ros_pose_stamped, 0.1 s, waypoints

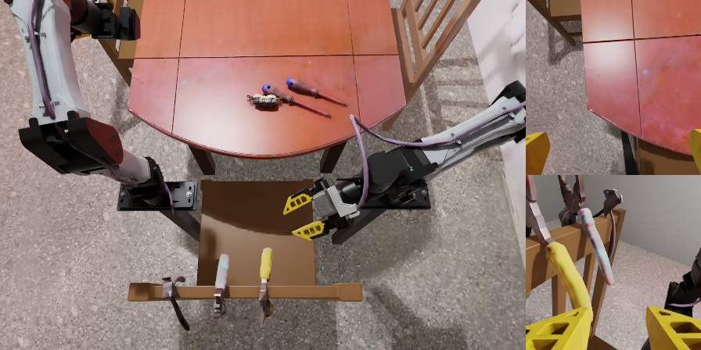R -121 -37 229, -40 91 -12, 88 42 23, 37. L 279 348 301, 46 -2 -89, -3 -100 0, 94. Camera -259 9 866, 34 2 -94, 0 -100 -2
right_pose: {position: {x: -0.1209, y: -0.0371, z: 0.2290}, orientation: {x: -0.330, y: -0.671, z: -0.425, w: 0.510}}
right_gripper: {position: 0.0367}
left_pose: {position: {x: 0.2788, y: 0.3485, z: 0.3007}, orientation: {x: 0.971, y: -0.017, z: 0.237, w: 0.004}}
left_gripper: {position: 0.0944}

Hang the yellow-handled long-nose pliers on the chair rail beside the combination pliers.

finished: true
